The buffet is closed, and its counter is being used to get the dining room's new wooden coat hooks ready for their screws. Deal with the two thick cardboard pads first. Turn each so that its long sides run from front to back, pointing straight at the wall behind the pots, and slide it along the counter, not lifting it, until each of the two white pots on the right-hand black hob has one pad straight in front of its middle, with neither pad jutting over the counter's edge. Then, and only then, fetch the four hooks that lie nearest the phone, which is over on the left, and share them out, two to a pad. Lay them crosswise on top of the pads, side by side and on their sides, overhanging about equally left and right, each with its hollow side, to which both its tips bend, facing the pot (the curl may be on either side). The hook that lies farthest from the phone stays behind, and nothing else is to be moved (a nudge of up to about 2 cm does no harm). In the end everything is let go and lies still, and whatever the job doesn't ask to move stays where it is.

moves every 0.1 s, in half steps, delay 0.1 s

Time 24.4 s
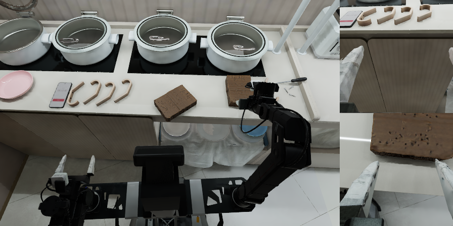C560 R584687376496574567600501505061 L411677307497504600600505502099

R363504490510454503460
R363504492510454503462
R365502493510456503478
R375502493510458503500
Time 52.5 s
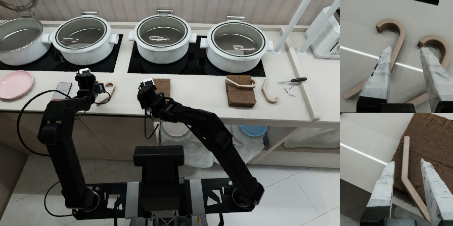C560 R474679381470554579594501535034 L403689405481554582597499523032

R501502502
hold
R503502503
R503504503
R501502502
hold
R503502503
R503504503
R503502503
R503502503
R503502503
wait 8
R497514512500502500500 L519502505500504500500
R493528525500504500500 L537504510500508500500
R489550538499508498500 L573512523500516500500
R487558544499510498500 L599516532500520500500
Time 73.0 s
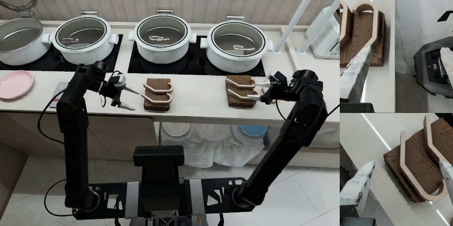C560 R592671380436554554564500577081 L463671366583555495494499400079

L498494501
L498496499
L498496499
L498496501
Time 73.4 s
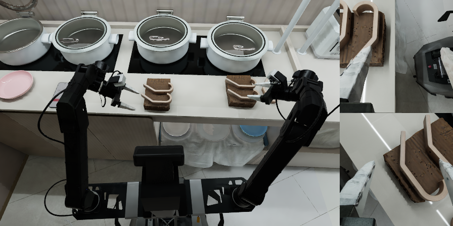C560 R592671380436554554564500577081 L463671366583555495494499400079

L498494501
L498496501
L498496499
L498496499
L498494501
L498494501
L498496501
L498496499
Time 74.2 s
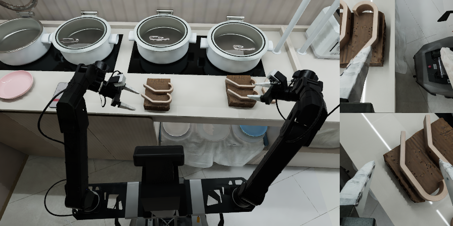C560 R592671380436554554564500577081 L463671366583555495494499400079

L498496499
L498496501
L498494501
L498494501
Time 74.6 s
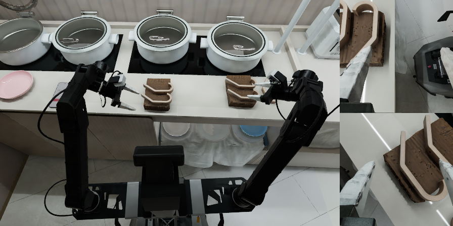C560 R592671380436554554564500577081 L463671366583555495494499400079

L498496501
L498496499
L498496499
L498496501
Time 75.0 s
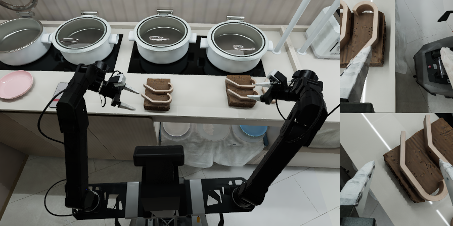C560 R592671380436554554564500577081 L463671366583555495494499400079

L498494501
L498496501
L498496501
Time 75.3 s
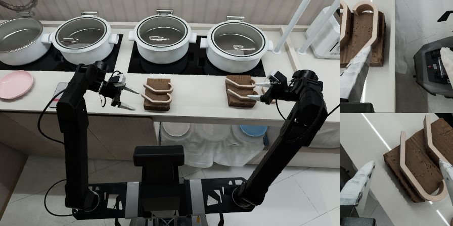C560 R592671380436554554564500577081 L463671366583555495494499400079

done
